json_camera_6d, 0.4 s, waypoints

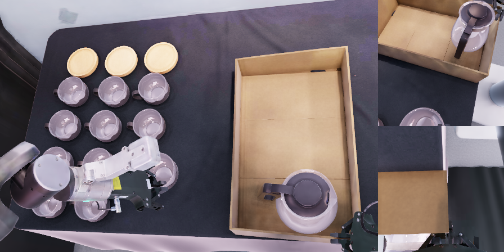R 275 208 722, -51 24 83, -12 93 -35, 3. L -57 123 786, 68 14 72, 24 88 -41, 5. Camera 875, -25 -36 -90
{"right": {"position": [0.275, 0.208, 0.722], "rotation": [0.854, 0.272, 0.444, -0.117, 0.931, -0.345], "gripper": 0.003}, "left": {"position": [-0.057, 0.123, 0.786], "rotation": [0.689, -0.453, -0.565, 0.245, 0.880, -0.407], "gripper": 0.005}}

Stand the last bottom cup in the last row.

{"right": {"position": [0.275, 0.208, 0.722], "rotation": [0.853, 0.274, 0.445, -0.118, 0.931, -0.346], "gripper": 0.000}, "left": {"position": [-0.119, 0.193, 0.833], "rotation": [0.692, -0.462, -0.555, 0.244, 0.873, -0.422], "gripper": 0.000}}
